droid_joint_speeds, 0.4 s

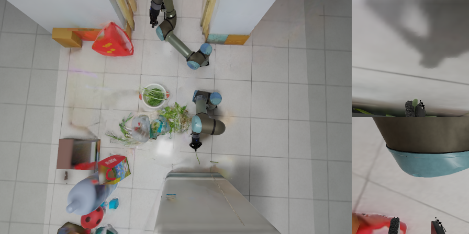R joints 38 -6 -69 -205 72 119, 460 -477 336, 34 6 -94, -21 98 -1, 32. L joints -19 -130 -145 62 102 -12, 244 701 57, 7 84 -53, -100 4 -7, 3. Camera 402 437 1446, -1 -7 -100, -99 17 0

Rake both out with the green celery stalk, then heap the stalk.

[0.00, 0.00, 0.00, 0.00, 0.00, 0.00, 0.64, 0.30, -0.29, -0.16, 0.73, -0.47, 0.41, 1.00]
